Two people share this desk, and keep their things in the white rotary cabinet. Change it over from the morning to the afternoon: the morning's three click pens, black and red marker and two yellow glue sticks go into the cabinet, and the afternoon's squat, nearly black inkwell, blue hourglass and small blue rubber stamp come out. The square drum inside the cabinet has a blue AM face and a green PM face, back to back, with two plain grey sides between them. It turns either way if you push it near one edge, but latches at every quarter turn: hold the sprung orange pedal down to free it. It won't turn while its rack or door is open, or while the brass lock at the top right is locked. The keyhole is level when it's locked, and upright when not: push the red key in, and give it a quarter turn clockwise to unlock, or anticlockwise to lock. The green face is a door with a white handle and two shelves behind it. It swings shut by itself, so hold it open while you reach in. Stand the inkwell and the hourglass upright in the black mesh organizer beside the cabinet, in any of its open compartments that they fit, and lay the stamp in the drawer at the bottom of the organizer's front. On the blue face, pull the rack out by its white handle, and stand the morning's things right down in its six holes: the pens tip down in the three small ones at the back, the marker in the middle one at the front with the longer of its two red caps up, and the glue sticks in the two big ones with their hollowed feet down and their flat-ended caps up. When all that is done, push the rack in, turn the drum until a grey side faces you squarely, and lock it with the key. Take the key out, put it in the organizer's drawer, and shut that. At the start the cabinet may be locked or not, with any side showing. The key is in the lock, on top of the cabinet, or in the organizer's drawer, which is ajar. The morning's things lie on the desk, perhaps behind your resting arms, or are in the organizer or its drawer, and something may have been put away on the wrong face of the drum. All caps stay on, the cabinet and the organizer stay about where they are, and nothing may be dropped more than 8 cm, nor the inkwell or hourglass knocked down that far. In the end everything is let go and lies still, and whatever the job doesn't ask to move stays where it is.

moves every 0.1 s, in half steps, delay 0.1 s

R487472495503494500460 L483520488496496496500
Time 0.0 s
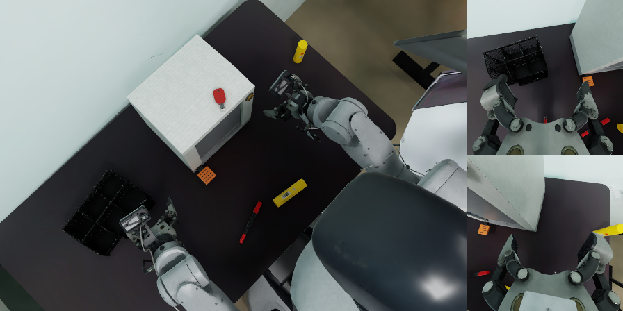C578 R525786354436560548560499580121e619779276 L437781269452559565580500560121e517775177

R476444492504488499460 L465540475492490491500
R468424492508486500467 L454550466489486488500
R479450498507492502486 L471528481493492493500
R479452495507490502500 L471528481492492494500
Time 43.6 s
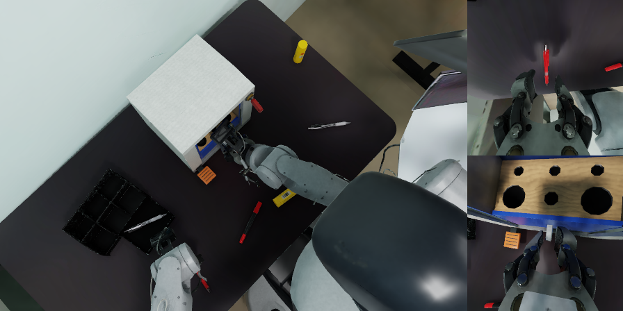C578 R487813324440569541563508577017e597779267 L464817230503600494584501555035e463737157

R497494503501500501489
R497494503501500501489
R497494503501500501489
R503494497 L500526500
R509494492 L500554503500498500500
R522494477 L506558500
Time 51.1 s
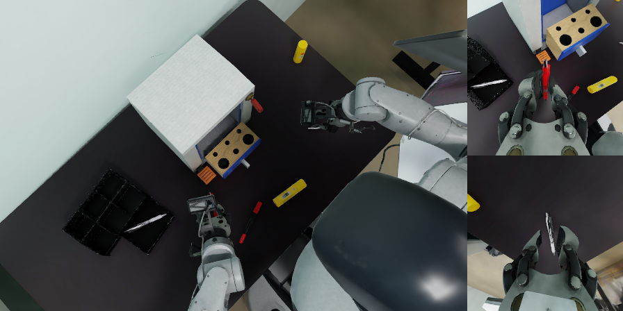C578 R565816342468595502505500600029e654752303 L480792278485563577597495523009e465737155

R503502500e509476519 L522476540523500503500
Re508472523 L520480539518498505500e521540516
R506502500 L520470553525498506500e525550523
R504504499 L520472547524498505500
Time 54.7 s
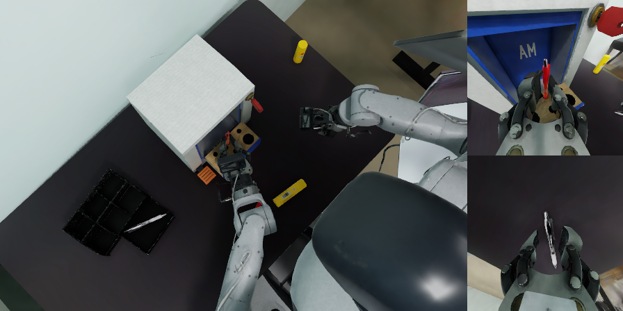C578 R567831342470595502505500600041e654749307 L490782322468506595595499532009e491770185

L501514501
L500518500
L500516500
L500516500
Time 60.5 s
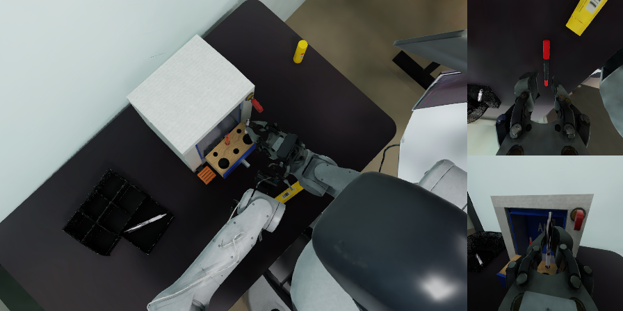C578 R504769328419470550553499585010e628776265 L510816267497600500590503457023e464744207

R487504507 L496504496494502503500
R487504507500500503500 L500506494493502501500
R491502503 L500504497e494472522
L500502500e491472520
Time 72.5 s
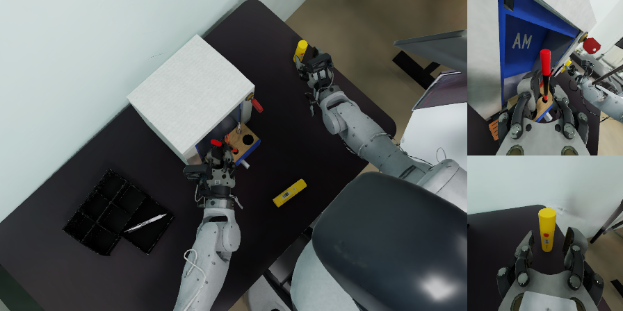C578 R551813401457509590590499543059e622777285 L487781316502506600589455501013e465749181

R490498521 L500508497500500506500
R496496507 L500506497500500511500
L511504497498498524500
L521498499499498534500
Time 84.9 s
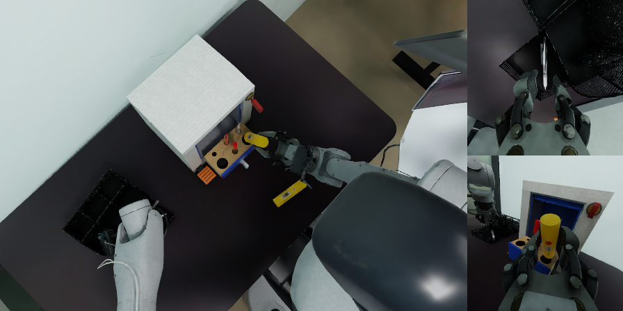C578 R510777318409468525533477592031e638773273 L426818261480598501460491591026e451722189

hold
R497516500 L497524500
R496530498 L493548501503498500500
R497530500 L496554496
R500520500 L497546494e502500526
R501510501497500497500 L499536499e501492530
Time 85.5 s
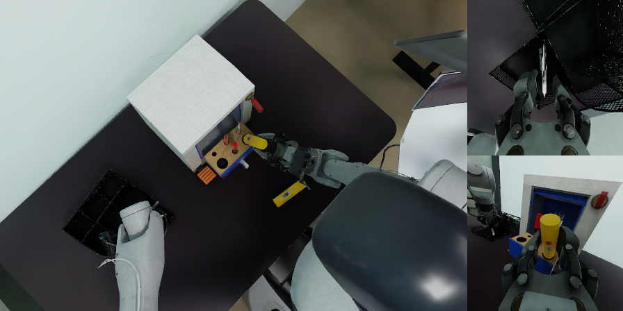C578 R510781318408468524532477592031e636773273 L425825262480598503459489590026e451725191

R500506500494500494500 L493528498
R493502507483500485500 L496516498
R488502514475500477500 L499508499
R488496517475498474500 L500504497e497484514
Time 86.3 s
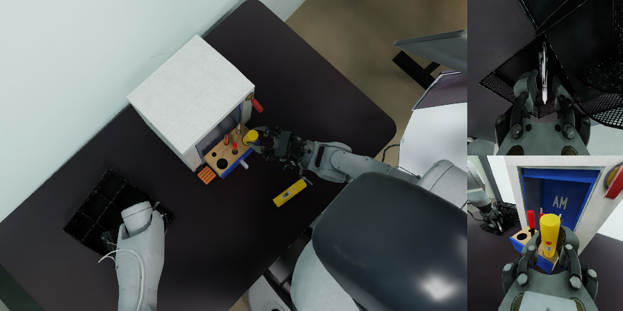C578 R505783322404502528528496596031e638772273 L424830262480598502459489591026e451721197

R495498510492500491500 L501504499
R498500504 L501504499e498484516
R500502500501500501500 L501502499e498480518
R500512500 L502502496
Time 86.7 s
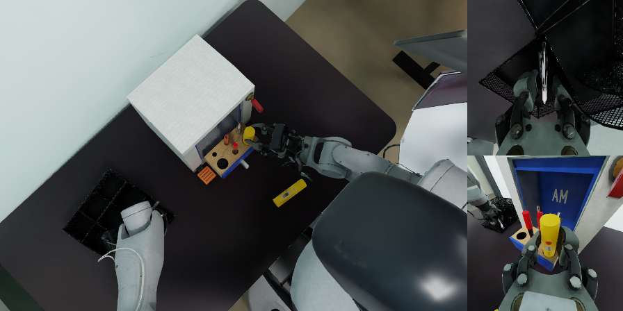C578 R504784324404509528528500596031e637773274 L424830262480598503458489590026e451720198

R500518500 L502502496
R500518500 L503504497
R501518499 L504504499
R501524499 L501502499e500488514
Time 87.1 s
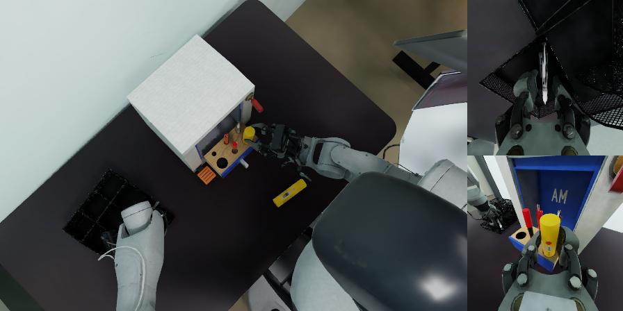C578 R504785324404507528528499596031e637773274 L424830262480598502459489590026e451718199

R501528499 L501502499e500484517
R503534497 L503502497
R504536496 L503502497
R504536496497500494500 L501504499
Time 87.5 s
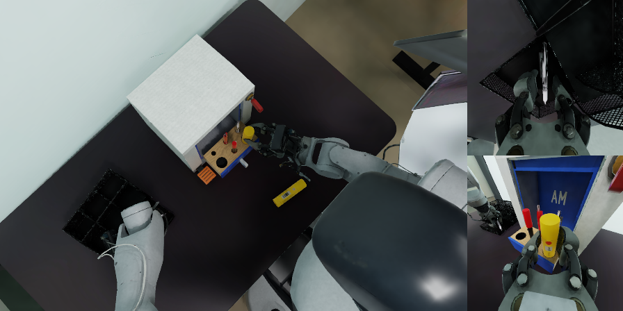C578 R503785324404504528528499596031e636773274 L424830262480598502459489590026e451716200

R504534496497500491500 L501504499
R504532496497500491500 L503502500
R506532497497500491500 L504502499
R506522497497500494500 L503502497
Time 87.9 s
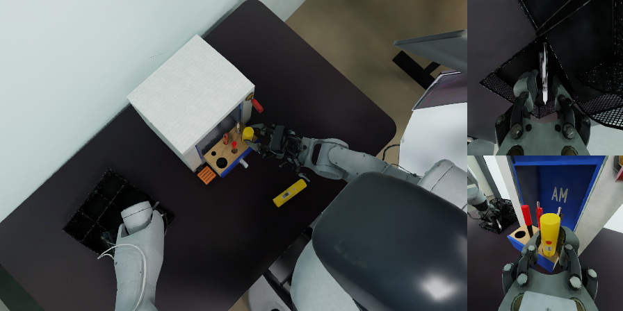C578 R503787324404505528528499596031e636773274 L424830262480598502459489590026e451716201

R506520497 L501504499
R504520499 L501504499
R504516499 L501502499
R504516499 L503502497
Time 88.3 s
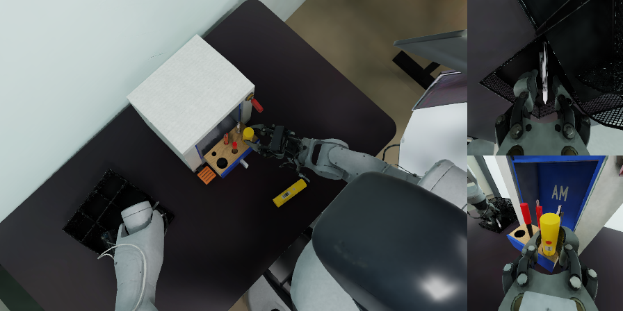C578 R504788324404506529529499596031e636773274 L424830262480598502459489590026e451716201

R504514499 L501502499
R504514499 L501504499
R504514499 L501504499
R504514499 L501502499
R504514499 L503502497
R504512499 L503504497
R501508499 L501504499
R501506499
R500502500 L503502497
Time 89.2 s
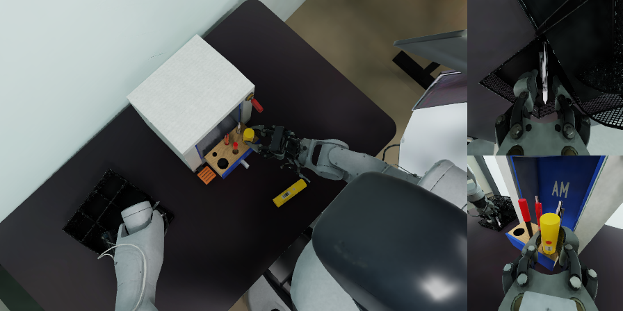C578 R504790324404508528529500596031e636773274 L424830262480598502459489590026e451716201

L503502497
hold
L501504499
L501504499
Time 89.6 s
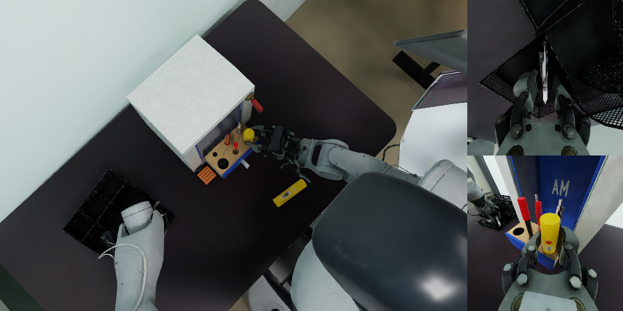C578 R504790324405508528529500596031e636773274 L424830262480598502459489591026e451716201

hold
R500496500501500501514 L501502499499498499494
R500496500501500501510 L501502499499498499494
R500498500500500500506 L501502499500500500488
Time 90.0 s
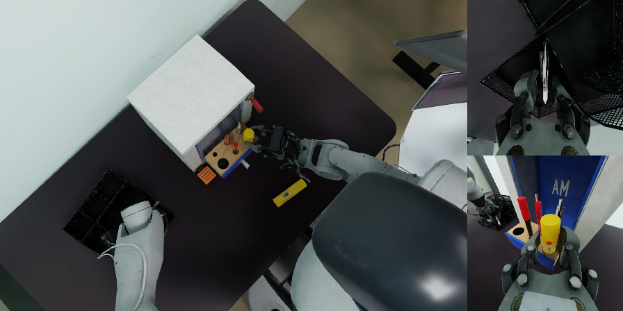C578 R504790324404508528528499596037e636773274 L424830262480598502458490590023e451717201

L501502499500500500488
L501502499500500500490
R500496500 L500500500499500501493
R500496500 L499500499499500501494
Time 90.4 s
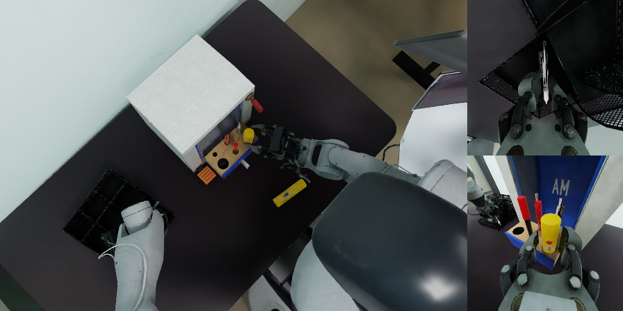C578 R504790324405509528528499596041e636773274 L425830262480598502458490590010e451717201

R500496500 L500500500500500500495
L500500500500500500495
R527488494 L503492497500502500504
R554482484 L506484494
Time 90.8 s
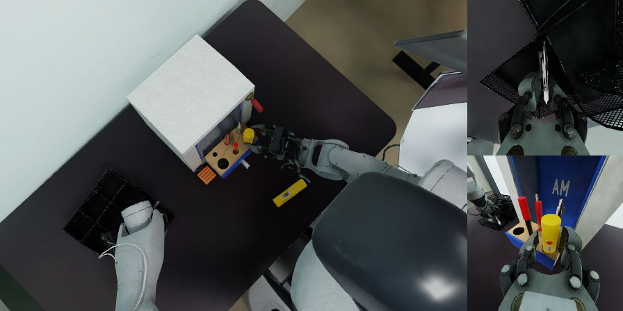C578 R505790323404509528528499596041e637773273 L425830262480598502458490590009e451716201

R550488486 L502484496
R552500503500502497500 L506474494
R562504521497504494500 L512464492
R557506523499504493500 L509466495e495466491
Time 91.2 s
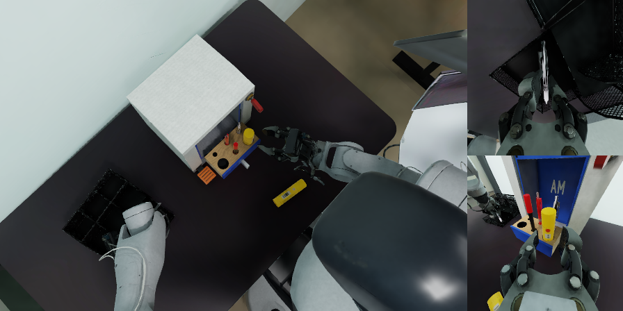C578 R514788322405509529529500596041e645768271 L426827261480598501459490591009e450715199

R553510527499504493500 L508466500503504503500e494466494
R556514535497506491500 L507462502503508506500
R561516544497506489500 L511460503503508506500
R539510527499504493500 L506474503503504506500
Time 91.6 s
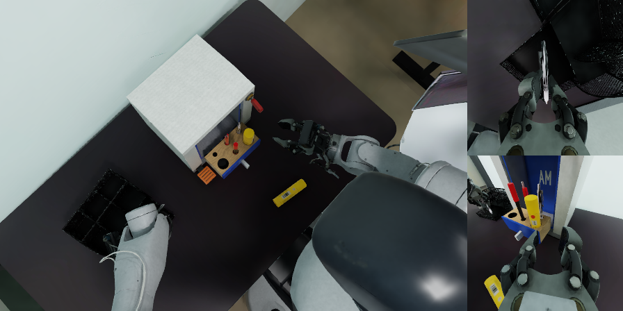C578 R525790328406515532533500595041e653763271 L429820260479598503461489592009e449708196

R536510524499504493500 L514480512507514510500
R544512530497504491500 L524478516512524516500
R550514535497504491500 L533474521515528519500
R543512531499504493500 L532474519515528519500
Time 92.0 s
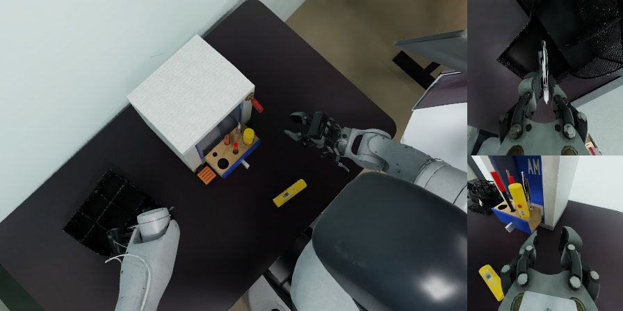C578 R535793335409521535536500593041e657758272 L432815263470595513475479595009e448706192

R525508518 L533476521515528519500
R511504506 L532476519516526520500
L535476519518526519500
L535476519519526518500
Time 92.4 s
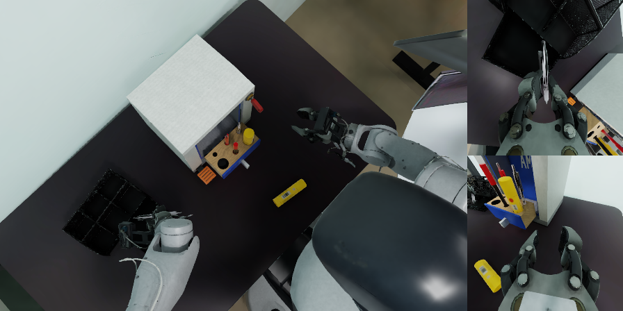C578 R540794338410524536537499593041e659756272 L438810268462588529495467594009e448704189

L533474521521524519500
L533476521521522519500
L535478519522522520500
L536480518521522522500
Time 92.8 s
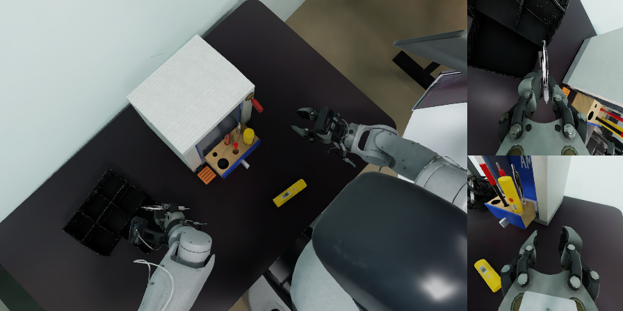C578 R540794338410524536537499593041e659756272 L444804273457576549518454587009e448705186

L538480517519520520500
L540478519522520520500
L542478521523518522500e501530504
L540482519521518522500e503534509
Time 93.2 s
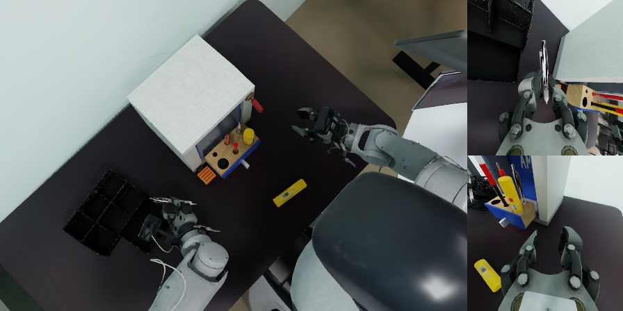C578 R540794338410524536537499593041e659756272 L452798278454556569541444572009e448708187

L540480522522516523500
L539476524522514526500
L540480522519512526500
L540478522520512527500
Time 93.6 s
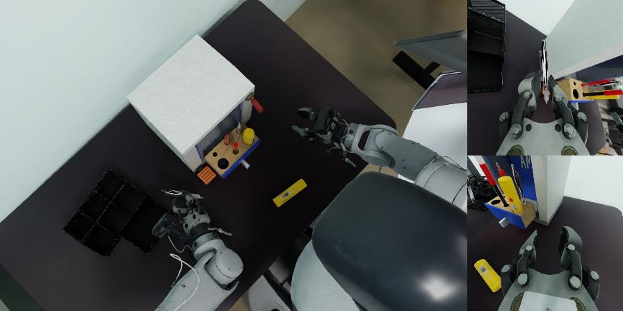C578 R540794338410524536537499593041e659756272 L458793283454537580557443559009e449714190

L542478524519512529500e511550517
L542478524516510532500e514554509
L538474525516506532500
L540474528513508531500
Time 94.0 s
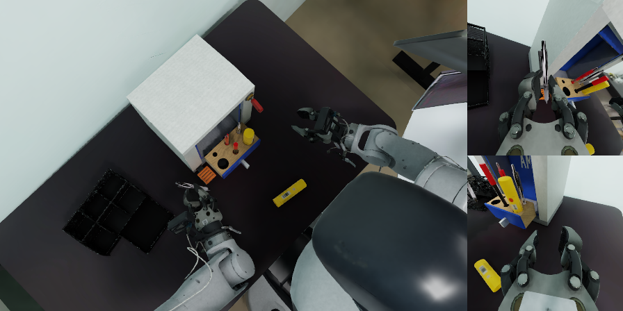C578 R540794338410524536537499593041e659756272 L467787288455513588575451545009e452724195

L542472529512508533500e518546510
L540472528510506534500e518550499
L536476524508502534500
L539472527505504537500
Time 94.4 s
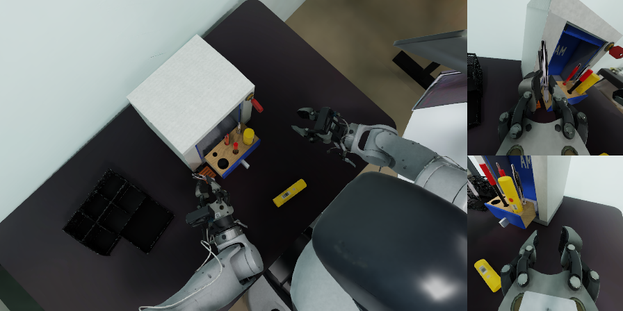C578 R540794338410524536537499593041e659756272 L475782293458497591586466538009e454731198

L542470529500506535500e513524507
L539472529499504534500e513524499
L522482532501500527500
L515488539499502520500
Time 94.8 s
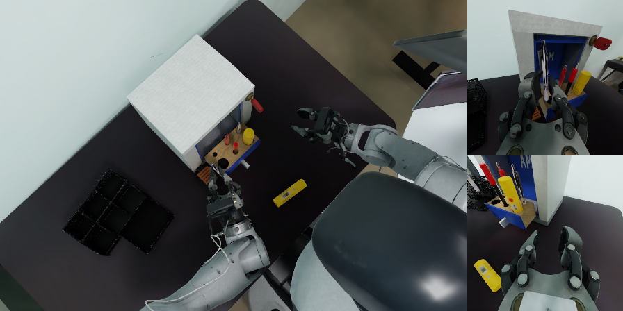C578 R540794338410524536537499593041e659756272 L483776299464485592593492535009e457736201

L506492527501502513500
L498496521503500506500e506514494
L492502521e507518490
L487504518
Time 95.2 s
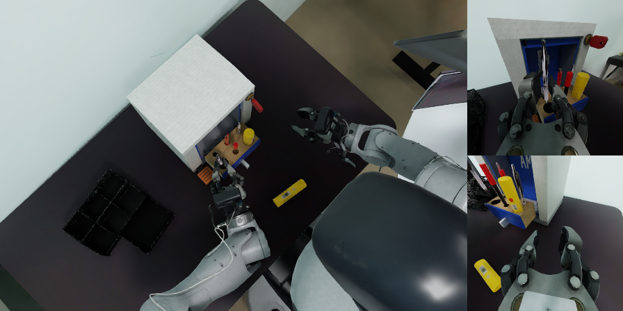C578 R540794338410524536537499593041e659756272 L485775305466483593594499534009e459738204

L490502515
L497502514
L495502515
L495502515e504508496
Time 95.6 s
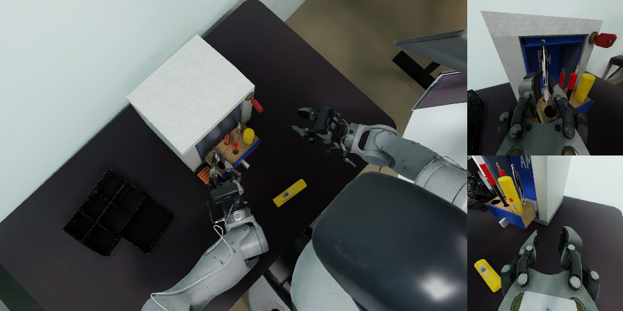C578 R540794338410524536537499593041e659756272 L483776308466483592594500535009e460739204

L494500514e504510496
L496500507
L496498504
hold
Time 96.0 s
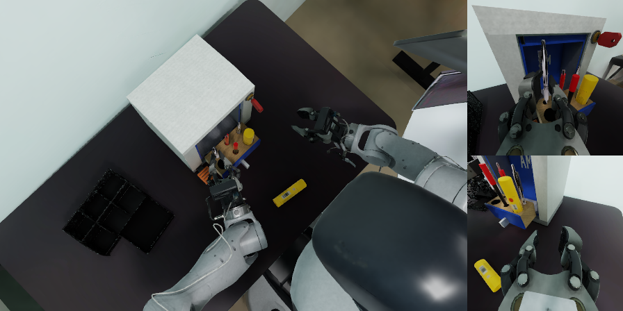C578 R540794338410524536537499593041e659756272 L482777310466483592594500535009e461740205

hold
L496502507500500503500
L493508513500500506500
L493512515501500507500
L493512515
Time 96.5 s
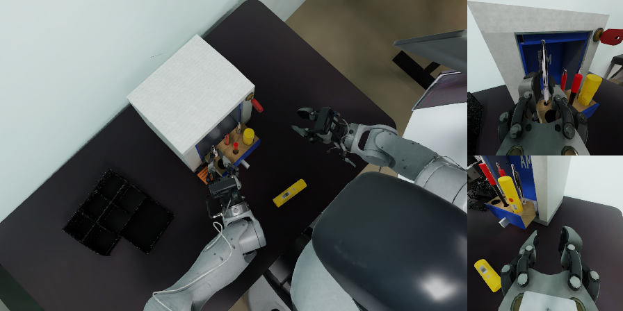C578 R540794338410524536537499593041e659756272 L481778312466482592594502535009e461741206

L497520508
L499528501
L501532499
L501530499e516526491
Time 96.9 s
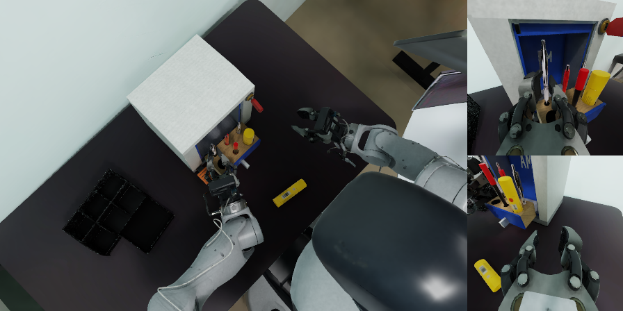C578 R540794338410524536537499593041e659756272 L480782313466481592594502535009e463743207

L501526499e514526489
L496516498
L497512500
L500512500
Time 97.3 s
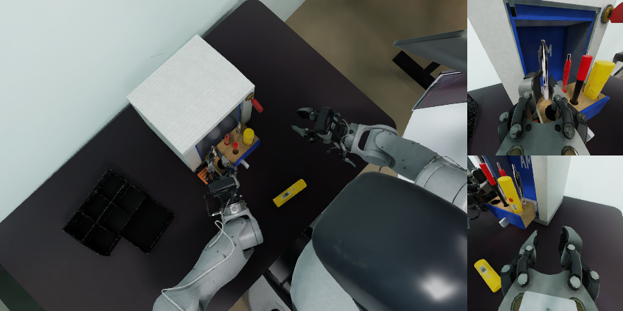C578 R540794338410524536537499593041e659756272 L481787313466481592594503535009e466746206

L500514500
L500512500
L500512500
L500510500
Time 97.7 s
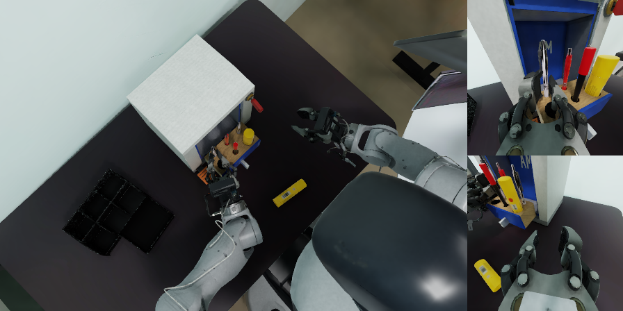C578 R540794338410524536537499593041e659756272 L481789313466482592594503535009e467748206

Le506510492
Le503508492
hold
hold
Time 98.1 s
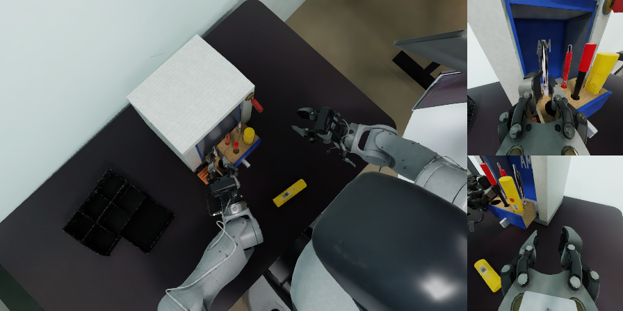C578 R540794338410524536537499593041e659756272 L481790313467481592594503535009e468749206

hold
hold
hold
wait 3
R500500500500500500494 L500500500499500501515
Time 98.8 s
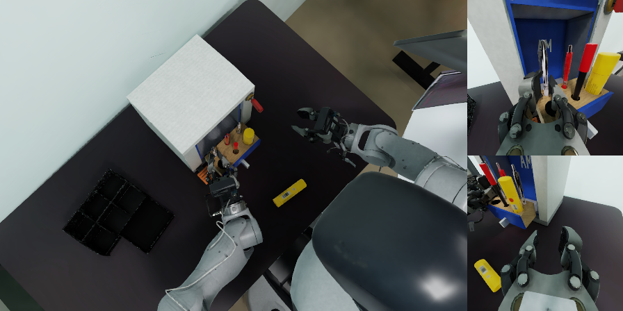C578 R540794338410524536537499593041e659756272 L481790313466481592594503535009e468749206

R500500500500500500494 L500500500499500501515
R500500500500500500488 L501498501500500500511
R500500500500500500488
R500500500500500500488
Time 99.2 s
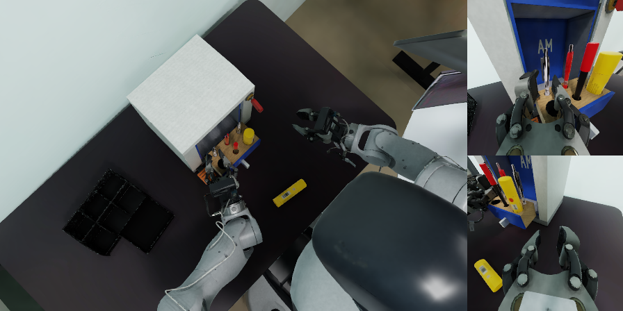C578 R540794338410524536537499593032e659756272 L480790313466481592594503535023e468749206

R500500500500500500488
R500500500500500500488
R500500500500500500489
R500500500500500500492
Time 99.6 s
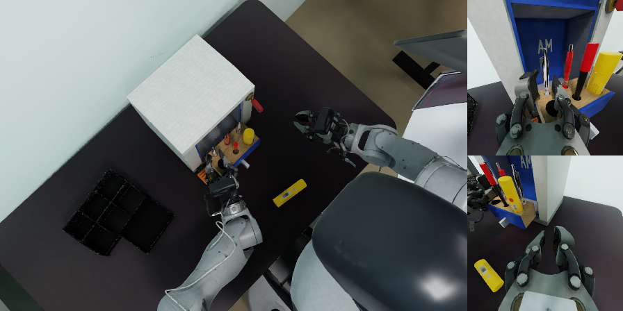C578 R540794338410524536537499593013e659756272 L480790313466481592594503535023e468749206

R500500500500500500494
R500500500500500500495
hold
hold
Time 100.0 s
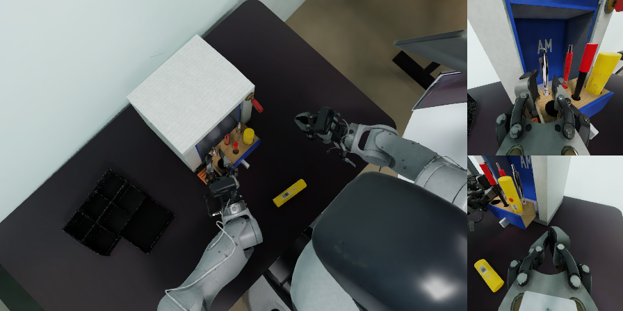C578 R540794338410524536537499593000e660756272 L481790313466481592594503535023e467749205

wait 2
R501500504499492499500 L509492472
R503500506499484496500 L520484445
R504500513502488496500 L516492449
R504500513502486496500 L522504462490506498500
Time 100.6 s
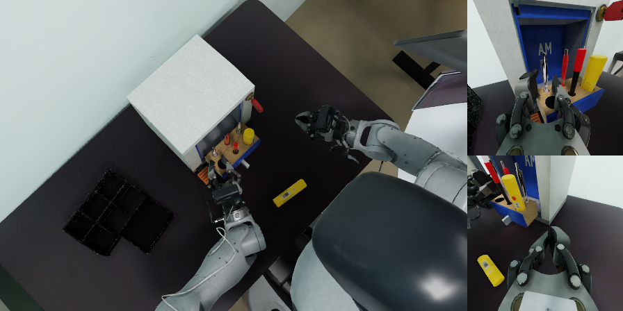C578 R540794338408525530531500595000e660755275 L483788307466481592594503535023e466748202

R504500510499482496500 L529506467483510497500e478482468
R504498513502490496500 L537510476476516495500e472468477
R503500509 L539516485470518495500
L538514491469520496500
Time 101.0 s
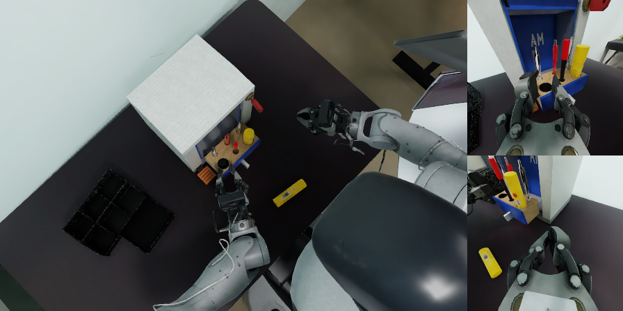C578 R541794340406527522523500597000e661753281 L490790302474496596596504527023e461743198

L538514491469520496500
L538514491469520499500
L538514491469522499500
L538514491469522499500
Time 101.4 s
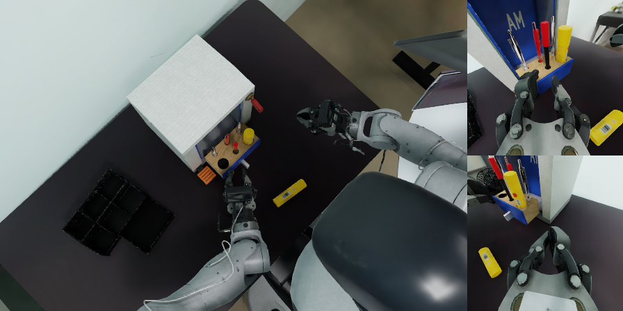C578 R541794340406528522522500597000e661753281 L498794300488520597599507511023e456732201

L537512493470522501500e485446522
L538512494470522503500e491448525
L536512494470522503500
L538510494472524505500
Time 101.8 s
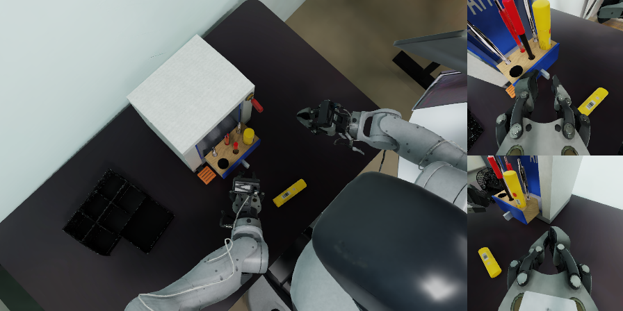C578 R541794340406528522523499597000e661753281 L506798298502542591600507494023e453721207

L536512494470522506500
L537512493471522508500
L536512494471522508500
L536514494471522508500
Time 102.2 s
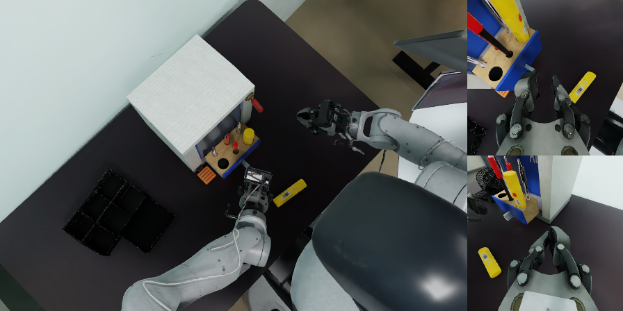C578 R541794340406528522523499597000e661753281 L514801296514561578597508477023e455710215

L533512497473524509500
L531512498473522512500
L531510501474522513500e528472545
L535510500474522513500e531478545
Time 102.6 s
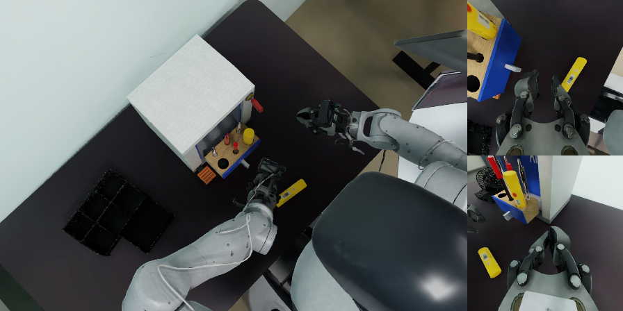C578 R541794340406528522523499597000e661753281 L521805294520576562592507462023e458702224

L531510501476522515500
L535510500476522515500
L534510501476520515500
L535512500474522516500
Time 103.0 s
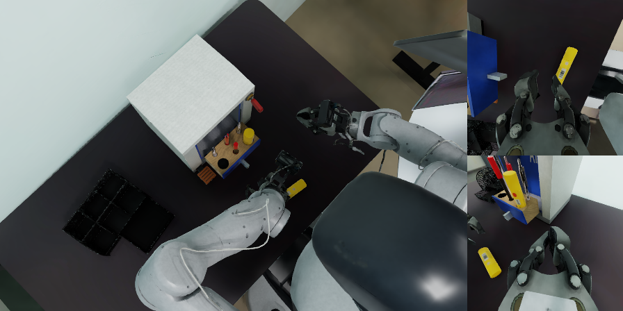C578 R541794340406528522523499597000e661753281 L528808292520589542584506446023e466698234

L534512501475522518500
L534512501477520519500
L535512500477520519500e558516544
L535512500480518519500e553526535
